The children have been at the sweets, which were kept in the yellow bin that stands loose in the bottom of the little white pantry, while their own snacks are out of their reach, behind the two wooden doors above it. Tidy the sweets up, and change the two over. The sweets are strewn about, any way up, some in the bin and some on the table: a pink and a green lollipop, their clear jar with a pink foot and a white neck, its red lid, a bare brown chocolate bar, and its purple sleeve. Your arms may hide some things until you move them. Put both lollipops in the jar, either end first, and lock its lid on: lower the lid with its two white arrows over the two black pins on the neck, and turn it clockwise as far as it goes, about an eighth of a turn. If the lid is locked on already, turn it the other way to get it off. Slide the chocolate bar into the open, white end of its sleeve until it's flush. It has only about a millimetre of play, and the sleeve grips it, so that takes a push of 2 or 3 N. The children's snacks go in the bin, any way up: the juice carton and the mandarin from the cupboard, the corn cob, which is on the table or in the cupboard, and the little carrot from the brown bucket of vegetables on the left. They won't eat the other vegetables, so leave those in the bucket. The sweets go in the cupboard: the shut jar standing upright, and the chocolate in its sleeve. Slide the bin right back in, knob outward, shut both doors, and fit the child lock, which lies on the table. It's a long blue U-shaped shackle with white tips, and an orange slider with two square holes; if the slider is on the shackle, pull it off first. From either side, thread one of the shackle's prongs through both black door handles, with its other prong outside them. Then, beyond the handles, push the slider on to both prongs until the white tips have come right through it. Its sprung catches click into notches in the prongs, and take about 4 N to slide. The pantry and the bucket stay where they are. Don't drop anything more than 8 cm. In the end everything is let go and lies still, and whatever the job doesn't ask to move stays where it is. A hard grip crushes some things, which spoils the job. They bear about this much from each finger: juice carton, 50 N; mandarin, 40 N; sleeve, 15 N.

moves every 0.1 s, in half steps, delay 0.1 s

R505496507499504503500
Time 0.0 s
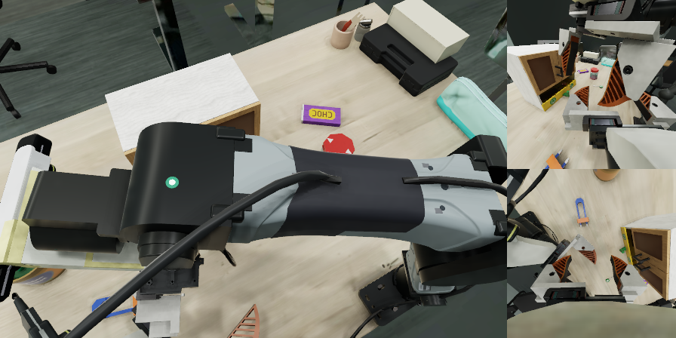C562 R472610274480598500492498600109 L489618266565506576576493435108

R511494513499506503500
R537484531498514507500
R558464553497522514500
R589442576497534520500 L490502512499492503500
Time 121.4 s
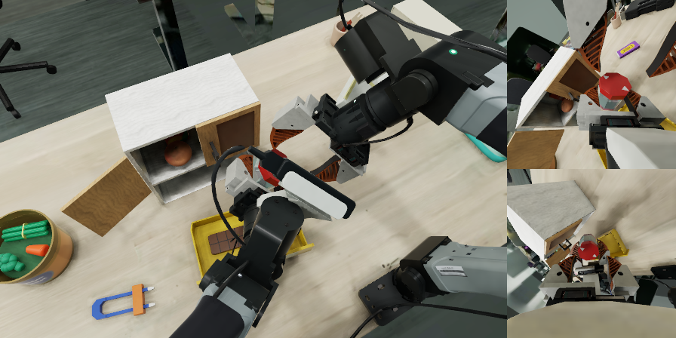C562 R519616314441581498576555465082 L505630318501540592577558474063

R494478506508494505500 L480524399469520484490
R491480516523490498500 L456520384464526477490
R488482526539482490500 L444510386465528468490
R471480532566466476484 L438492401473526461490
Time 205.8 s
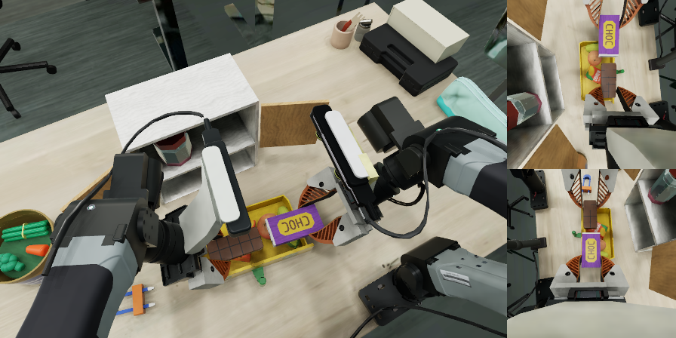C562 R526636297436573477468501595051 L487636282544589513528500404042

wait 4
L501500502
L503500503
L506500504
L510502505
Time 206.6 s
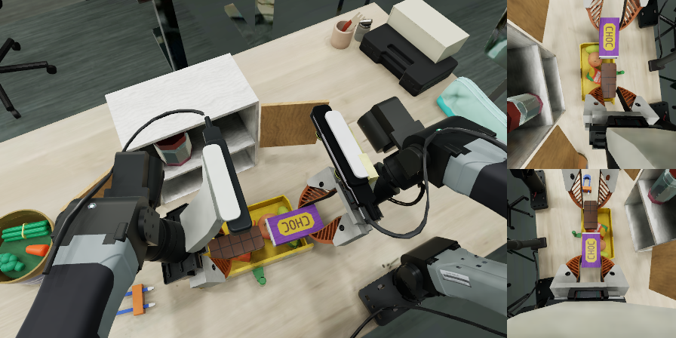C562 R526636297436573477468501595051 L488636283545589513527500404042

L510502505
L512502504
L510500503
L506500500
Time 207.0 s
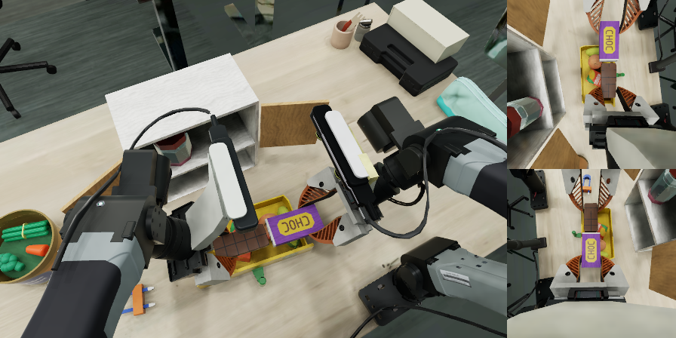C562 R526636297436573477468501595051 L490636284545588513527500404042

hold
hold
hold
hold
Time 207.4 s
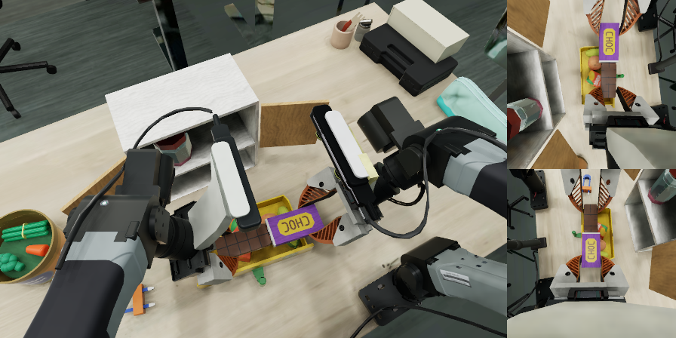C562 R526636297436573477468501595051 L490636284545588513527500404042

L498502501
hold
L501502502
L503502503
L506502504
L506502506
L508500505
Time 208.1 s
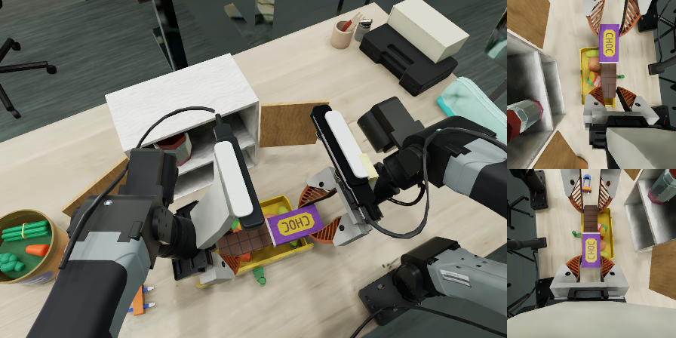C562 R526636297436573477468501595051 L492636284545588513527500404042

L508500505
L506500504
L503500503
hold
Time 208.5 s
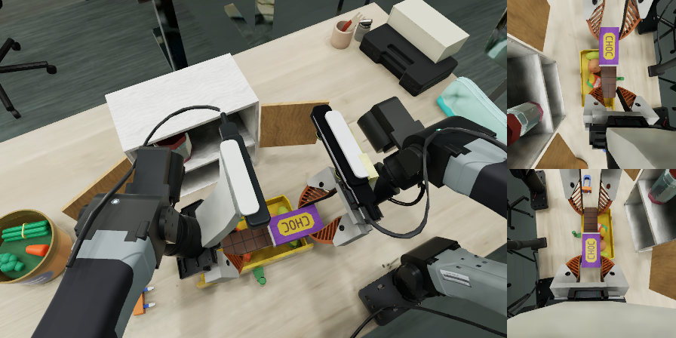C562 R526636297436573477468501595051 L493636285545588513527500404042

hold
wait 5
L501502502
L503500501498500501490
R498498501501500502500 L508498504
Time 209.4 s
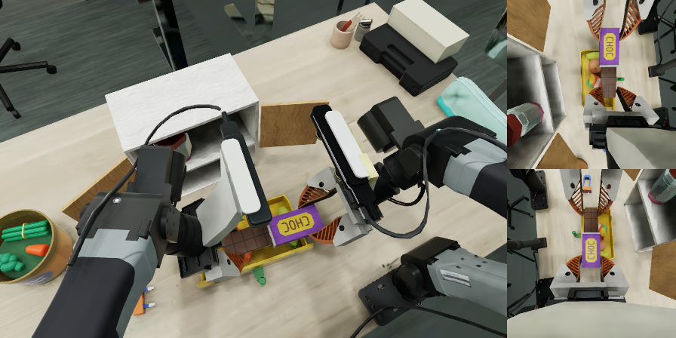C562 R526636297436573477468501595051 L493636285545588513527500404042

R496498499499500504500 L513496506499500498490
R493494498500498506500 L521492510501500496490
R490490497499498509500 L526488512503502490490
R490490495499498509500 L530486512505502490490
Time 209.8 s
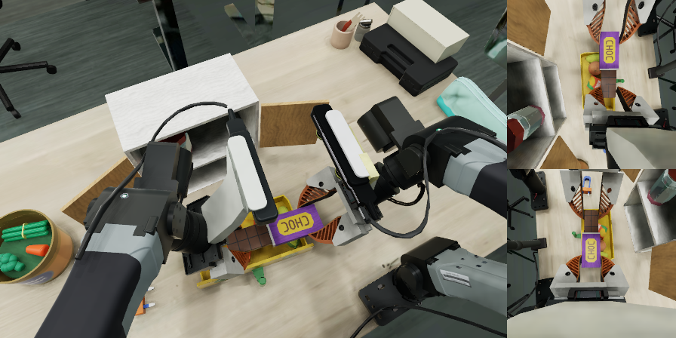C562 R525636297436573477468501595051 L495635286545589512527500404042

R485486495498496511500 L538482516506502487490
R486486492498496511500 L542482517506502487490
R488488491497496510500 L541484513504502488490
R490488491497496510500 L541484513502502489490
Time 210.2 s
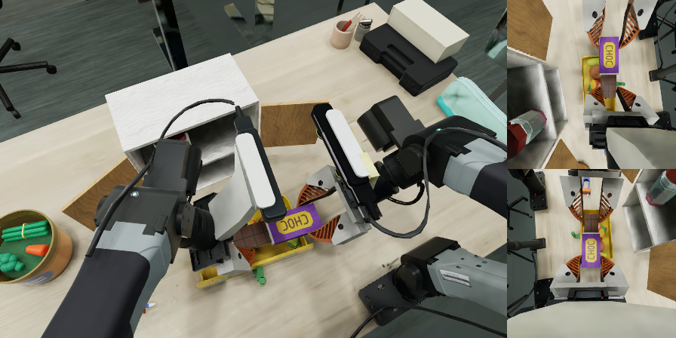C562 R525636298435573478468500595051 L499635288545588514526502404042

R488488491497496510500 L543484514502502489490
R488488491495496510500 L543482514502502489490
R490488489495496508500 L543482512502502489490
R490490491496496508500 L543484512502502489490
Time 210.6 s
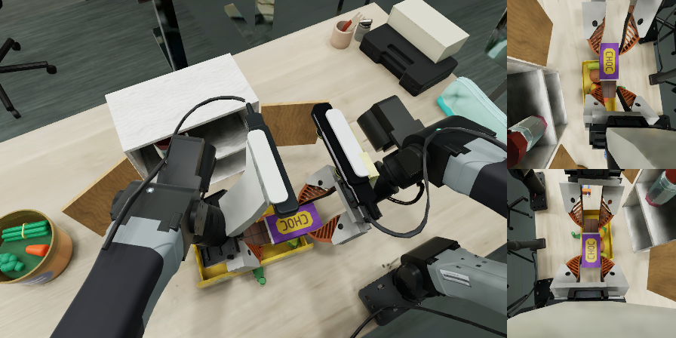C562 R525636298434572477468501595051 L503635289546588513526501403042

R493492492498498507500 L540486511503502490490
R498498494499498503500 L529490509502500493490
R503502497499500498500 L518496504499500496490
R508508499501500496500 L508502499496498501490
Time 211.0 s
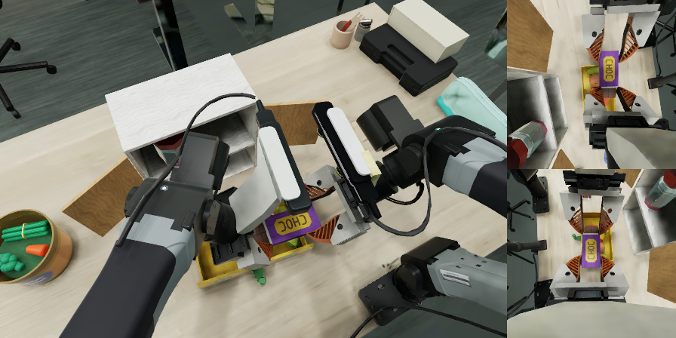C562 R524635297433571476467501594051 L505635290546588513526501404042

R511512500502502493500 L501506496495498504490
R511512502502502493500 L499504496
R511512500501502491500 L496506495
R513512500501502491500 L496506495
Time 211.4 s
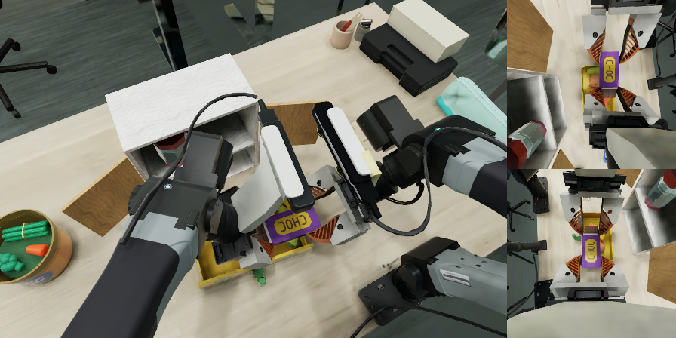C562 R524635297434571476467501594051 L506635290545588513527500404042

R511512502501502491500 L496506495
R511512502502502493500 L496506495
R511512502502502493500 L496506495
R510512503502502493500 L496506495
R510512503504502492500 L497506497
R510510503504502492500 L497504497
R510510503502502493500 L497504497
R508510504502502495500 L495502498
R508508504 L496502499
R508508504 L496502499
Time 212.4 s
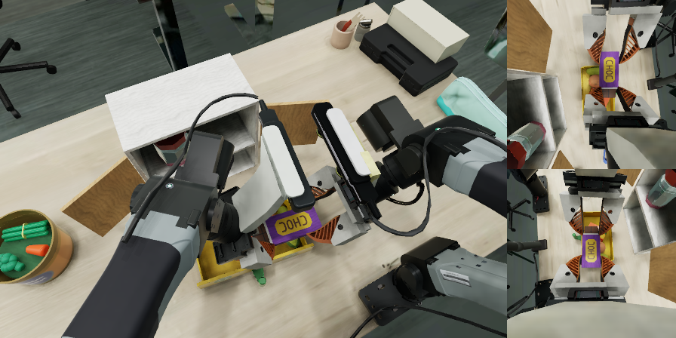C562 R525635297434572477467501595051 L506635290546588512526500404042

R507508502
R505508502
R504508501
R504508501
R504508501
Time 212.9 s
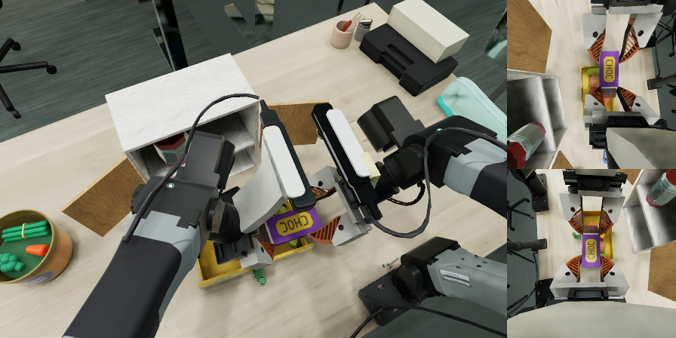C562 R525636297435572477468501595051 L506635289545588512526500404042

R504506501
R502504499
hold
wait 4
L500500500500500500523
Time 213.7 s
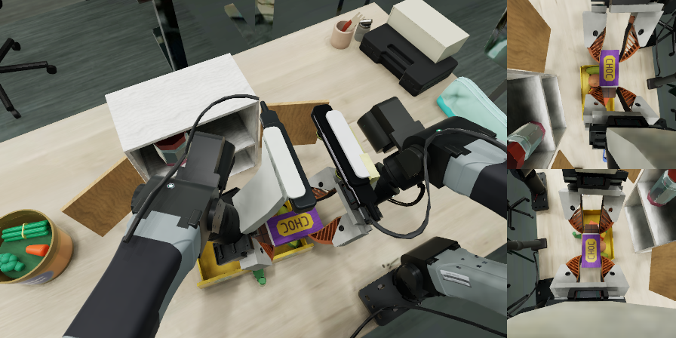C562 R525636297436573477468501595051 L506635289544589512526500404045

L500500500500500500524
L502498499500500500515
R490488497498498507500 L504498499
R488484496497498510500 L504498499
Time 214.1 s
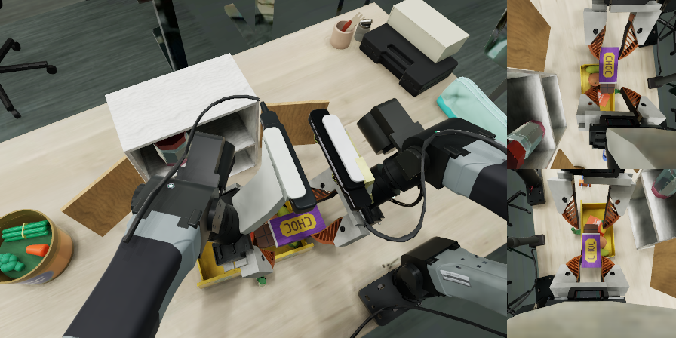C562 R527638297439576479468501595051 L505636289543589512527500404064

R488484496497498510500 L504498501
R489486498496498508500 L499498496501502497500
R491488499498498507500 L493498492501504497500
R494490500 L477500485
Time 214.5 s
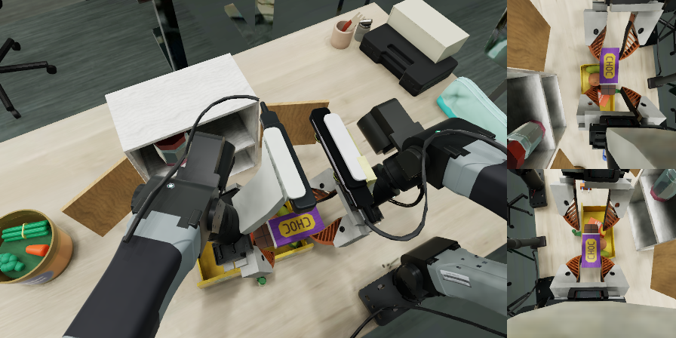C562 R526637297437574477468502595051 L505636289543589512527500404064

R496494501 L462500478499504496500
R497496503 L451496477494490494500
R499496503 L448490481490478491500
R499498504 L449482493481446488494
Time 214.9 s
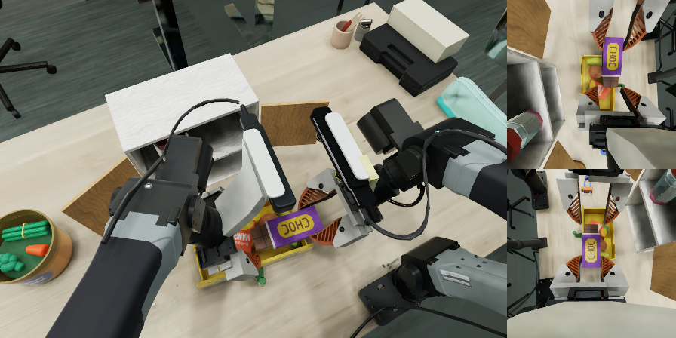C562 R525637296436573476467502594051 L496636288542590511533496406064

R499496504 L450476503471420485494
R494496513502512493500 L452468513463392481489
R490494519503524486500 L453458523463372481492
R477484523510540479500 L453448534469362484489
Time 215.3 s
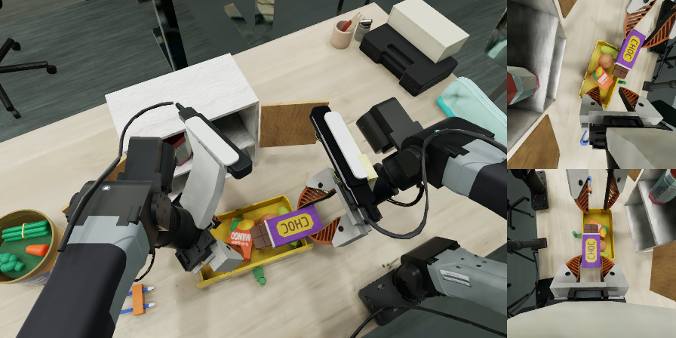C562 R524636297436574478469501595051 L487635289541590515571478433051

R468472524513552478500 L448442538470358488493
R463462522517562481500 L442446540475356490489
R461460523520570484500 L440454539476354492492
R464458524523576492500 L437460538479354489488
